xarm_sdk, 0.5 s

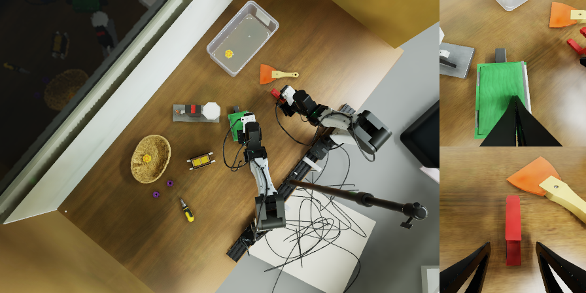R 277 -266 22, 64 -4 -77, -6 -100 0, 65. L 331 -52 77, 45 -40 -80, -65 -76 1, 0. Camera 314 157 1424, 4 -5 -100, -77 -64 0
right.set_servo_cartesian([276.8, -266.1, 22.3, -179.8, -39.7, -3.8])
right.set_gripper_position(591)
left.set_servo_cartesian([330.7, -51.6, 77.5, 179.1, -36.9, -39.9])
left.set_gripper_position(0)

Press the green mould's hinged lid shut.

right.set_servo_cartesian([276.9, -266.1, 22.2, -179.7, -39.7, -3.8])
right.set_gripper_position(600)
left.set_servo_cartesian([329.5, -46.3, 63.2, 179.8, -34.7, -38.5])
